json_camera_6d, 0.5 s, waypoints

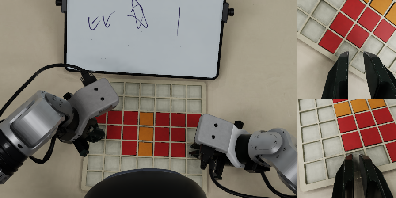R 83 91 886, -70 9 71, 26 -89 37, 8. L -89 56 873, 39 21 90, 53 74 -41, 18. Camera 864, 2 -39 -92
{"right": {"position": [0.083, 0.091, 0.886], "rotation": [-0.665, -0.440, -0.604, 0.257, -0.893, 0.368], "gripper": 0.008}, "left": {"position": [-0.089, 0.056, 0.873], "rotation": [0.753, -0.633, -0.179, 0.529, 0.745, -0.407], "gripper": 0.018}}

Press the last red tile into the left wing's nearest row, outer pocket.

{"right": {"position": [0.084, 0.095, 0.888], "rotation": [-0.672, -0.451, -0.588, 0.255, -0.886, 0.387], "gripper": 0.008}, "left": {"position": [-0.126, 0.041, 0.876], "rotation": [0.488, -0.862, -0.139, 0.818, 0.507, -0.272], "gripper": 0.032}}
